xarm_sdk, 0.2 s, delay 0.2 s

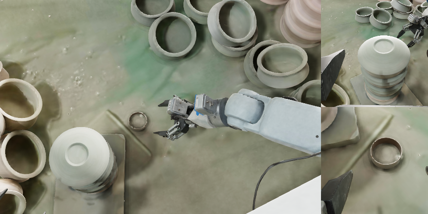R 426 -81 70, 43 61 -67, 82 -57 0, 84. L 300 270 383, 55 -74 -38, -81 -58 -4, 91. Camera 120 56 1202, 28 -14 -95, -43 -90 0
right.set_servo_cartesian([425.9, -80.5, 69.7, 179.8, -47.9, 55.2])
right.set_gripper_position(702)
left.set_servo_cartesian([300.5, 270.0, 383.5, -174.4, -67.7, -59.6])
left.set_gripper_position(762)

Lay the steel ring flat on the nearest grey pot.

right.set_servo_cartesian([433.1, -69.8, 55.2, 179.9, -47.8, 55.2])
right.set_gripper_position(693)
left.set_servo_cartesian([300.6, 269.8, 383.6, -174.4, -67.6, -59.7])
left.set_gripper_position(759)
